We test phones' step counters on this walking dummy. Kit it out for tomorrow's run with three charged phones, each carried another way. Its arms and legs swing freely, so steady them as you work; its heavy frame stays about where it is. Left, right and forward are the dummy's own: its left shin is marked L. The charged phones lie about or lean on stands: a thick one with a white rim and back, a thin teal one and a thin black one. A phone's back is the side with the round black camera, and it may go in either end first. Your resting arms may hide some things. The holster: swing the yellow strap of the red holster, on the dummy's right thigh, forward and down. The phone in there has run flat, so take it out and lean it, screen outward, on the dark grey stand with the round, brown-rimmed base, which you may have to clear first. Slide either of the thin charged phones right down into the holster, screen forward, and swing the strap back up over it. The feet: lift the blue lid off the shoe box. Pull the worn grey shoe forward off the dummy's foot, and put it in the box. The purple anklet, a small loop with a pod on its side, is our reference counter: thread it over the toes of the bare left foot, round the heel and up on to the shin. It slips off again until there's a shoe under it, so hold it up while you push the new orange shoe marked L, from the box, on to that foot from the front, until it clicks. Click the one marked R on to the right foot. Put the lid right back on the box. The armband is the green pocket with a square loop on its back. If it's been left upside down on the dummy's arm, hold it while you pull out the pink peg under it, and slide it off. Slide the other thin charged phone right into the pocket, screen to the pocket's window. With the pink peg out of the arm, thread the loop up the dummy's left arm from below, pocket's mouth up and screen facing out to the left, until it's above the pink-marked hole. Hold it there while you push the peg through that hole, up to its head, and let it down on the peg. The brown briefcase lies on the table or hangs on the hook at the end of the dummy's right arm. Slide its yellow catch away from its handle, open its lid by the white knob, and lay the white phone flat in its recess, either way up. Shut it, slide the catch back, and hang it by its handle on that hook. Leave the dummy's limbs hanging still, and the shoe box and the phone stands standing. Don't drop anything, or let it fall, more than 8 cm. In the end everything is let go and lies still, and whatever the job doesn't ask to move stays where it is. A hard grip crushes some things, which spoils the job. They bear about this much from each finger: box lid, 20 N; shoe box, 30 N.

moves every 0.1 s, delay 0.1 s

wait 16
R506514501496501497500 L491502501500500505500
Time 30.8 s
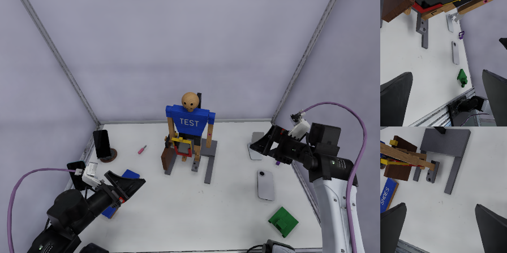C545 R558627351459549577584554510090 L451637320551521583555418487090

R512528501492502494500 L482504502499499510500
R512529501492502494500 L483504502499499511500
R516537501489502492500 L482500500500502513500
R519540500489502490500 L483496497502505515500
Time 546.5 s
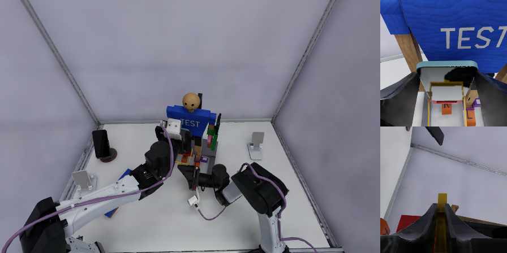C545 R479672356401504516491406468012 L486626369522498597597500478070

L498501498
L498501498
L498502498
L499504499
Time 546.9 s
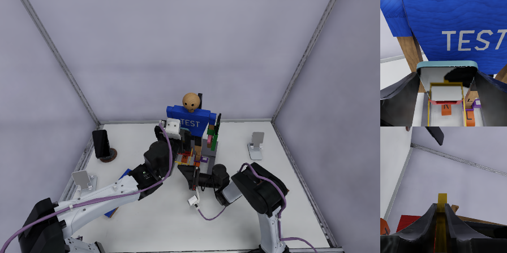C545 R479672356401504516491406468012 L486624369522497597597499478070

L500507500
L500508500
L500508500
L500507500
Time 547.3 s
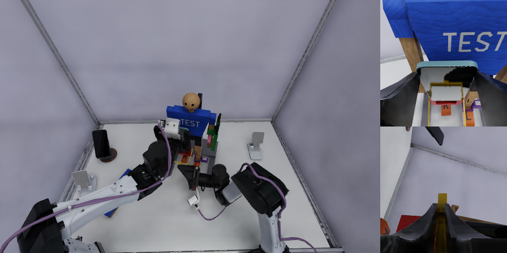C545 R479672356401504516491406468012 L486624369522497597597499478070

L501505500
L501503500
L501503500
L501503501
L500505501502500500490
L500507501506499499490
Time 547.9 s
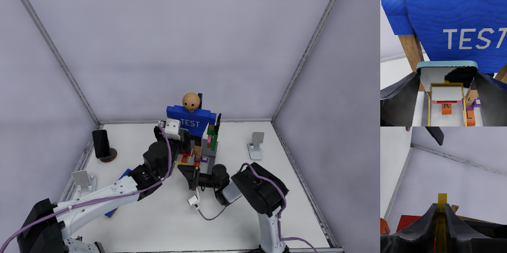C545 R479672356401504516491406468012 L486625369522498597597499478070

L500508501509499497490
L500504502512498496490
L502498504511498496490
L502497504508498497490
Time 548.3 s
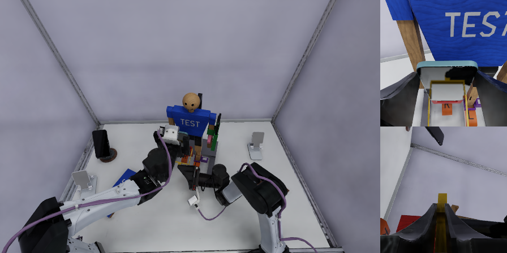C545 R479672356401504516491406468012 L485629368522493597597499478070

L502498504506498499490
L501501503504498500490
L502505503
L502508503
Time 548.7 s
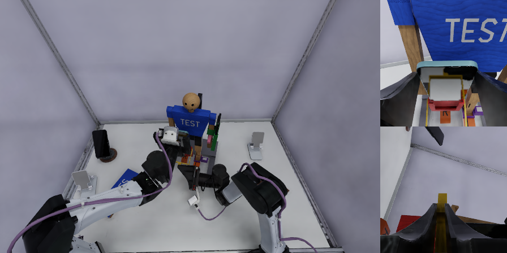C545 R479672356401504516491406468012 L485628369522487597597497478070

L501508502
L500507500
L500507500
L500506499500499502490
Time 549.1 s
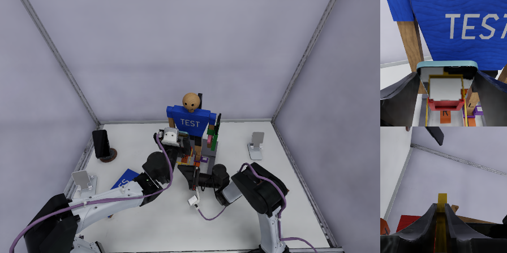C545 R479672356401504516491406468012 L485629369522487597597497478070

L501505500
L501506501500499503490
L501508501499498503490
L501510502499498503490
L501512502499498504490
L501513502498498504490
L501513502498498504490
L501513502498498504490
L501513502498498504490
L501513502498498504490
L502512502498499504490
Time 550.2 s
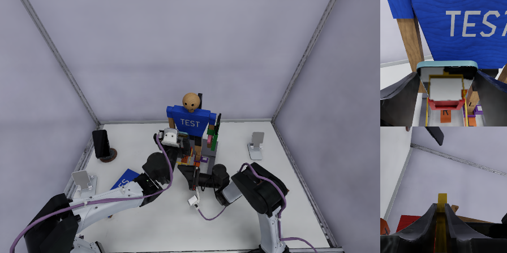C545 R479672356401504515491406468012 L485630369522487597597497478070

L502510501499499504490
L501506500
L500503499
L499502500
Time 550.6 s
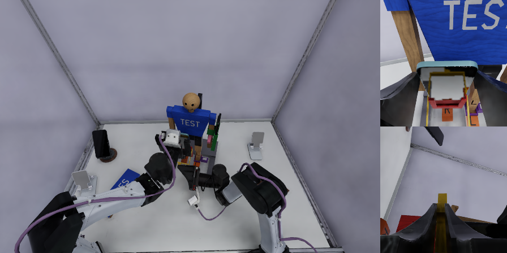C545 R479672356401504515491406468012 L485632369521488597598499479070

L499502500
L499502500
L499502500
L499502500
L499502500
L499502500
L499502500
L499502501
L498502501
L499507502
L500512502498500501490
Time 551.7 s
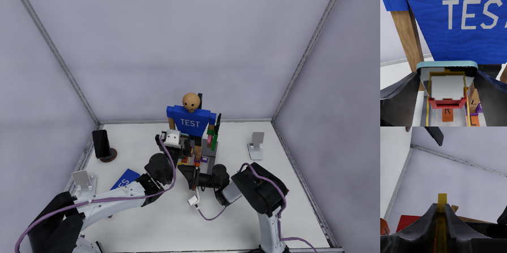C545 R479672356401504515492406468012 L486632369521488597598500479070

L501517503
L502520504
L502521505497500501490
L502521505
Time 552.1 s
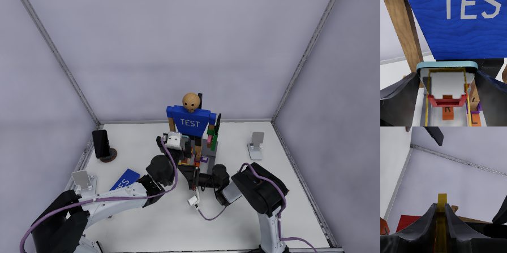C545 R479672356401504515492406468012 L486636370521489597598501479070

L501520506
L500521506
L500522507
L500521507
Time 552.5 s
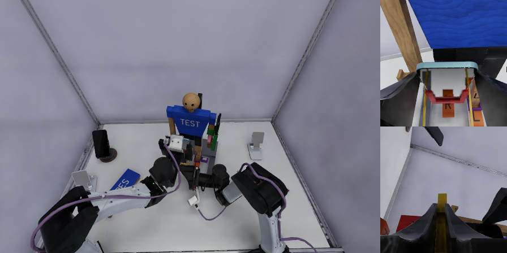C545 R479672356401504515492406468012 L487641371521490597598502479070

L500520506
L500521506497500499490
L499520506497501499490
L499521506497501499490
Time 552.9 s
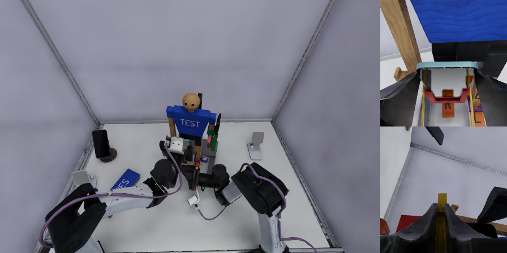C545 R479672356401504516491406468012 L487644371521488597598502480070

L499522506497501499490
L499522506496501499490
L499523506496501499490
L499520505496501499490
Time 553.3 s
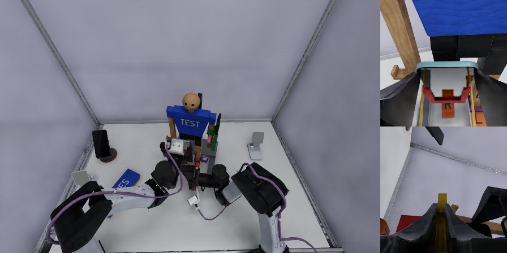C545 R479672356401504516491406468012 L487647372521488597598502480070

L499517504496501499490
L499515504496501499490
L499514503496501499490
L499514503496501499490
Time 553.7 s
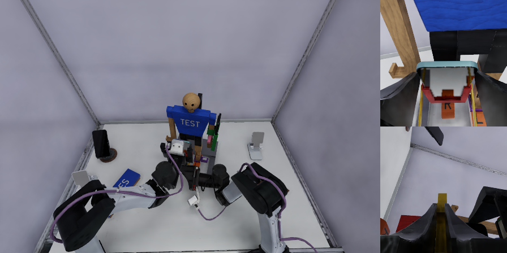C545 R479672356401504515492406468012 L487648373520488597598502480070

L499514503496501499490
L499513503496501499490
L499512502496501500517
L500507501497500500517
L500503500498500501516
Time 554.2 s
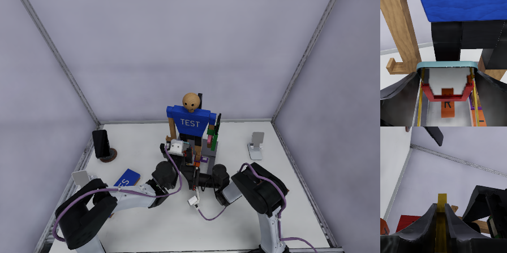C545 R479672356401504515492406467012 L486652373521491597598501479077

L502495500
L503488500503501497500
L503487500503501497500
L503486500503501497500
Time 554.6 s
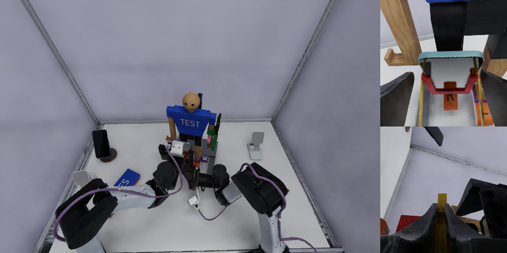C545 R479672356401504515492406467012 L486655373520495598598503480086

L503486500503501497500
L502487500503500497500
L502487500503500497500
L502487500503500497500
L502487500503501497500
L502490499503501498500
L501493499
L500495499
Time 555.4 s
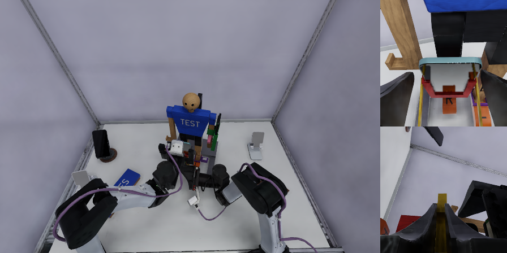C545 R479672356401504515492406467012 L486653374520492598598501480086

L500497499
L500498499
hold
hold
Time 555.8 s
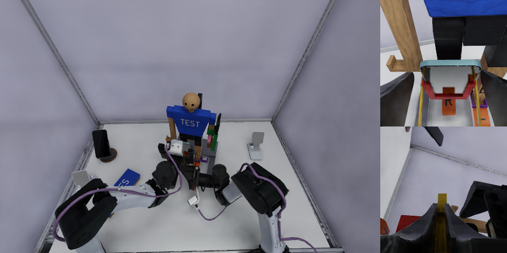C545 R479672356401504515492406467012 L486652374520491598598501480086

hold
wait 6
R500500501500500500525 L499503486
R500500500500500500525 L498505472
R513499498501500501522 L493514461496500501460
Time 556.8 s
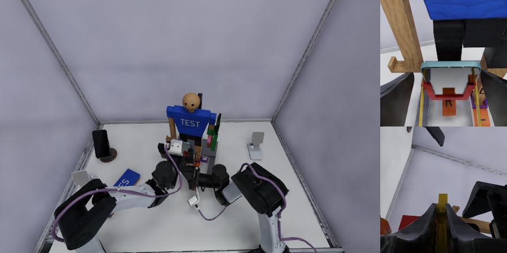C545 R479674356401506515490405471024 L486651372521491597598501479086

R526487495507500503500 L491523456493499501460
R529481494509500504500 L488526467492498501466
R533468490508502507500 L488524482493496501493
R531453483509504511500 L490522493494496502500
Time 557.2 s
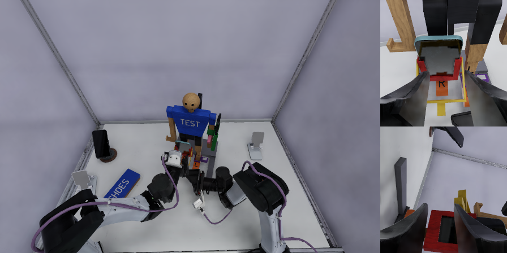C545 R486683355402513516484403483036 L486652360524492597597500476043

R529444478509504512500 L493520498495497502500
R530439478508506514500 L490532489490498504500
R531439479506508514500 L488543480486499504500
R530443480505509514500 L486550474483499505500
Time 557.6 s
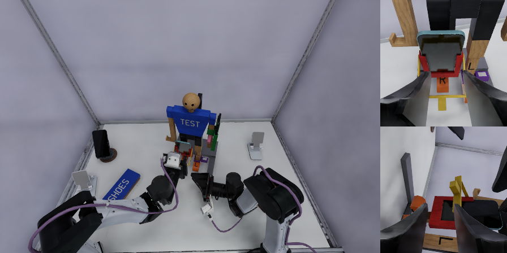C545 R496678347403511521487401492036 L485654358523494597597499477041

R531445480503510513500 L487550473483499505500
R533447481502511513500 L487549476484499505500
R533451482501512512500 L487547479485498506500
R534457482497513512500 L488539485488498505500
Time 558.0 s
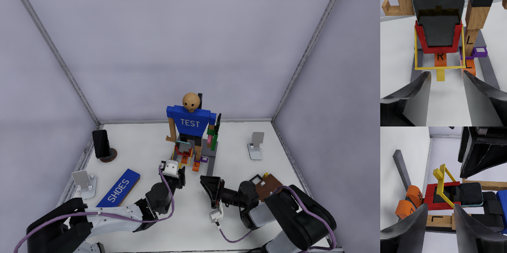C545 R505669340404505529495400501036 L484662351525505597597498475041

R535463482493513511500 L490530491491497504500
R529473488493511509500 L490524495493497504500
R529479490490512509500 L491521496494497504500
R528491491483513508500 L491520496495497504500
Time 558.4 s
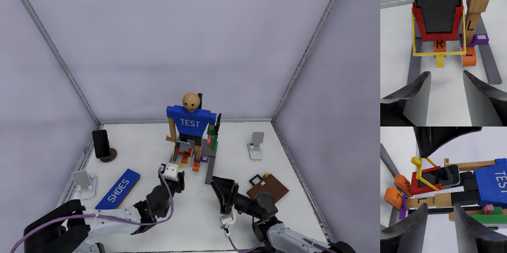C545 R515657333408497538506400506036 L483666349525511596597498475041

R532496491479516508500 L491518496496497503500
R533490491480517509500 L492516497496498503500
R530498496477517509500 L495512498497498502500
R528500501475517509500 L498506499
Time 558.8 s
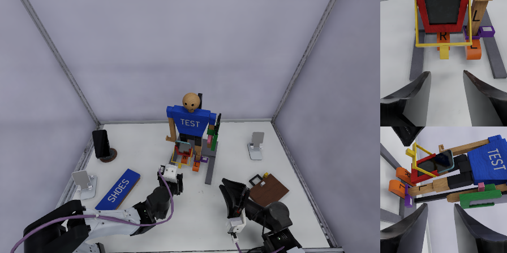C545 R523653329413496550517404521036 L481669348523514596597499477041

R527495502477517510500 L499503500
R527487502481517510500
R526482504484517511500
R524480504486517511500
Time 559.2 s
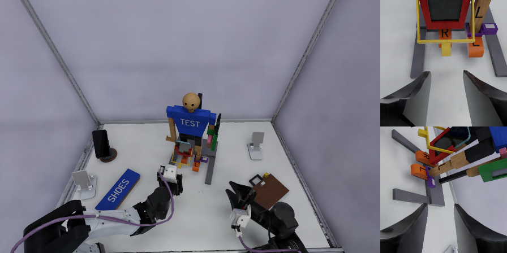C545 R531657328422507562528415545036 L481670348522515596598499478041

R522478505488517511500
R521475506489517511500
R521474509490518511500
R521474511490518511500
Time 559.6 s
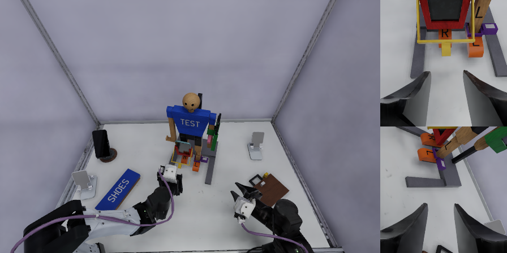C545 R536659329431517570542430558036 L481670348522515596598499478041

R520476513490518511500
R519475513491517510500
R518473514492517510500
R517472514493517510500
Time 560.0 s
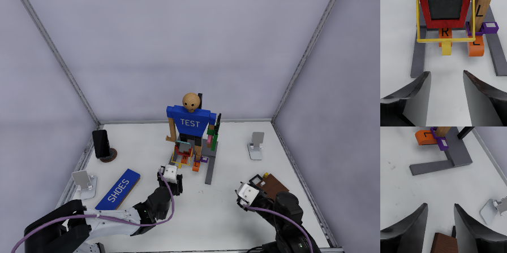C545 R542660330441530576557449564036 L481671348522516596598499478041

R517472514493517511500 L501498500
R517472515493516510500
R518472516493516510500
R517472516493516510500
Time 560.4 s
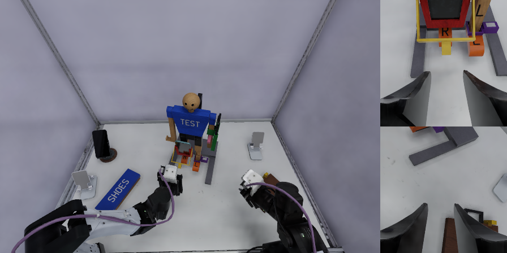C545 R546661332452542577571468562036 L481671348522516596598499478041

R515473516494515510500
R514473515495514509500
R511473514500510506500
R510472514502509505500
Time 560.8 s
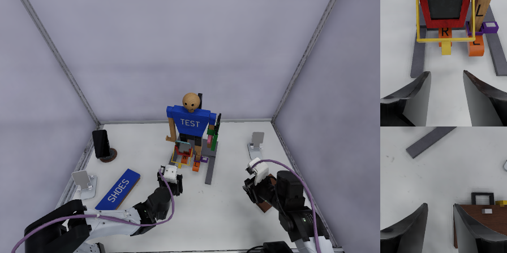C545 R551661333459553574583487555036 L481671348522516596598499478041

R509473515503508504500
R510471516502509505500
R511470518502509505500
R512471518502509504500
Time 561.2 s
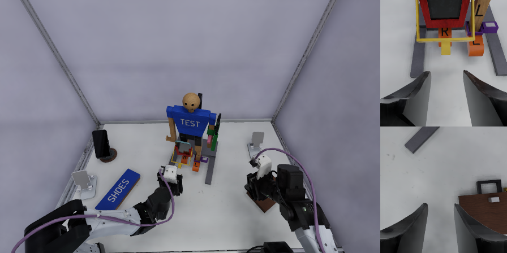C545 R553661333463561570588498547036 L481671348522516596597499478041

R509474516505506503500
R505474515508503501500
R503474514511501499500
R502473515513499498500
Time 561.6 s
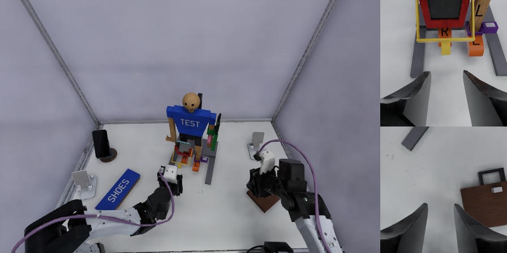C545 R555662334466566567591506540036 L481671348522516596597499478041

R502473517514499498500
R502472517515499498500
R502473517514499498500
R502477516513499498500
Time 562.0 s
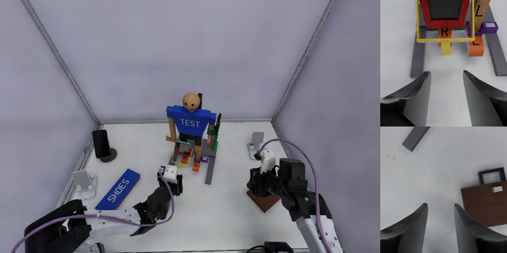C545 R555660334466565568592506540036 L481671348522516596597499478041

R502482513511499498500
R502489510508499498500
R502493506505499498500
R501497504503499499500
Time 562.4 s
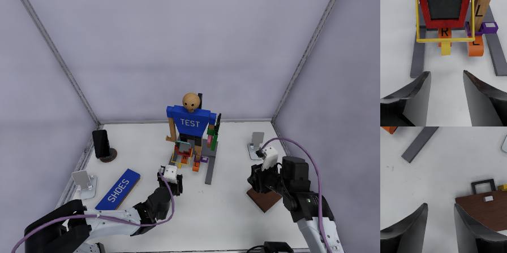C545 R555655337467559573591502540036 L481671348522516596597499478041

hold
hold
R499503499
R499503498
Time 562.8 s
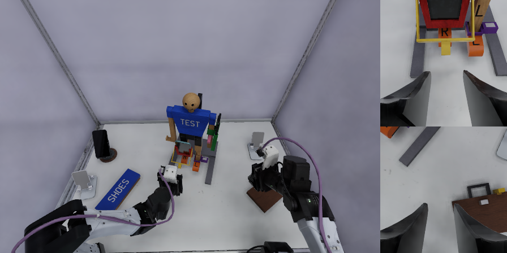C545 R556654338467557575591499541036 L481671348522516596597499478041

R499503498
R499503498
R498503498
R499503498
R499503498
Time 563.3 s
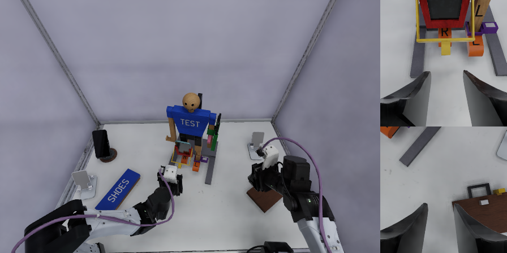C545 R555654338467557575591500541036 L481671348522516596597499478041

R499503498 L502503510
R499503498 L504506518501501500500
R499503498 L506508522
R499503498 L505508523
R500504499 L506503519
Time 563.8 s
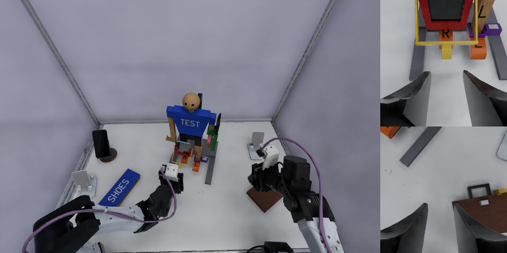C545 R555654338466557575591500541036 L481673351521516597598499479041

R500504499 L507500517
R499504499 L506501515
R500502499 L504503512
L503503511
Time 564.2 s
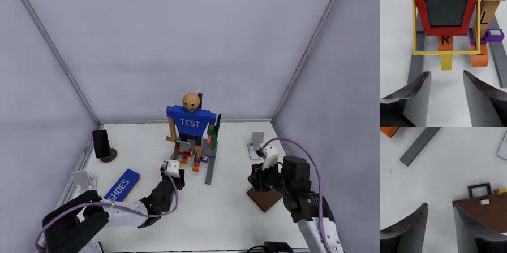C545 R555654338466557575591500541036 L482673355521515597598499479041

L503502512501502501500
L504501513
L503502512
L502502509
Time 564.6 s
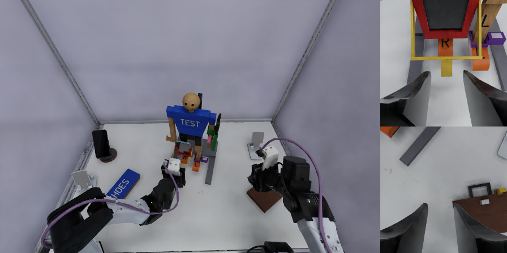C545 R555655338466557575591500541036 L483674358522514597598499478041

L501501506
L501501505
L501501505
L500501505
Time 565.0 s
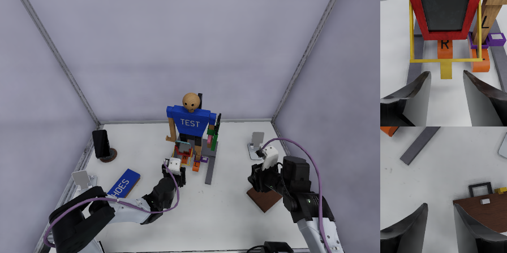C545 R555655338466558574591500541036 L483674358522514597598499478041

L500501504
L500501502
hold
L501501500500500500494
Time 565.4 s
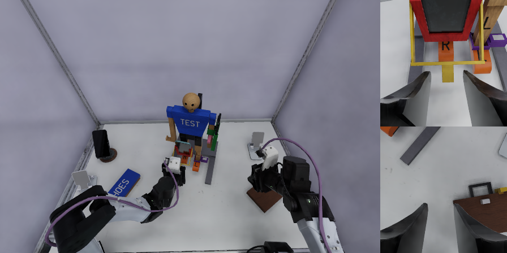C545 R555655338466558574591500541036 L483674359523514596597500477041

L500500500500500500494
L500500500500499500489
L500500500500499500489
L500500500500499500489
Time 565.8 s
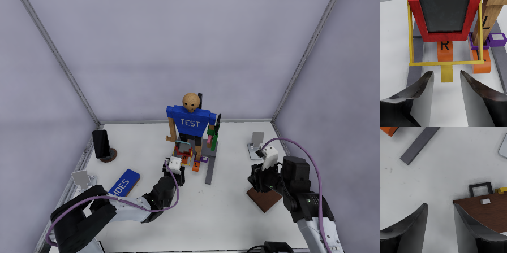C545 R555655338466558574591500541036 L484674360523514596597500477031

L499501500500500500489
L499501499500500500489
L500501499500500500489
L499501499500500500491
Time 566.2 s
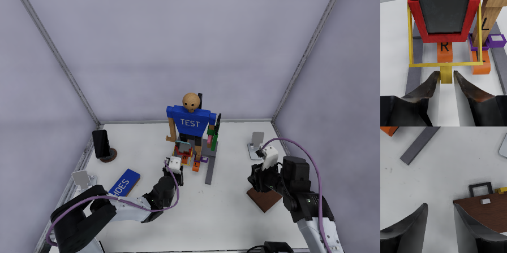C545 R555655338466558574591500541036 L484674360523514596597499477015

L500501499500500500493
L500501499500500500495
L500501499500500500495
L500501499500500500504
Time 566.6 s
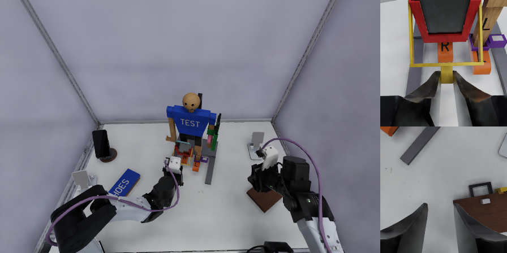C545 R555655338466558574591500541036 L484674360523514596597500477014

hold
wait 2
L499490494499500500500
L498478490498500501500
L496466488497500501500
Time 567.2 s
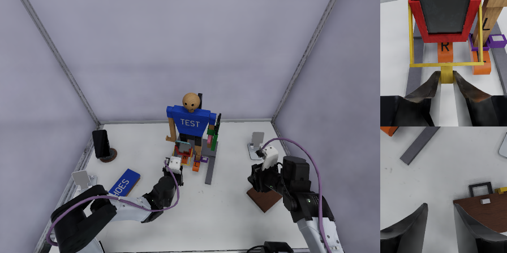C545 R555655338466558574591500541036 L483674360523514596597500477014

L496456488496500501500
L497447495
L499439502499498498500
L503433509501498497500
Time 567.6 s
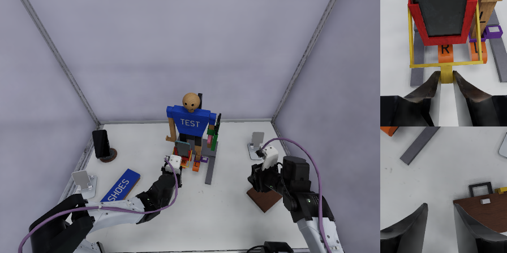C545 R555655338466558574591500541036 L482670355523524594597503475014

L504427515503498495500
L505426520504499494500
L506429523503500494500
L507436526502500494500
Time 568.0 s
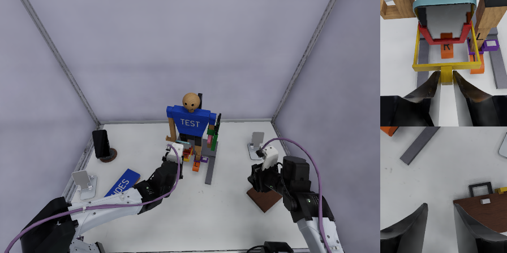C545 R555655338466558574591500541036 L483659359521528594597504477014

L508439530502500494500
L507452528502500495500
L506467523501500496500
L505475517502500497500
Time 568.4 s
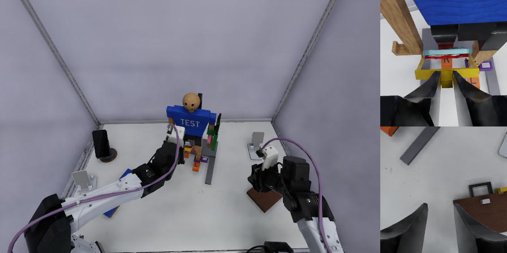C545 R555655338466558574591500541036 L485646367522529593597502477014

L504476513502500496500
L503476512503500496500
L503476512503500495500
L503476513503500495500
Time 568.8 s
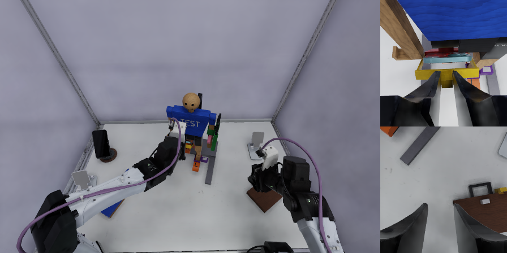C545 R555655338466558574591500541036 L486646370521531593597503477014

L503475514503500495500
L503475514503499496500
L502476511503499496500
L502478508504499496500
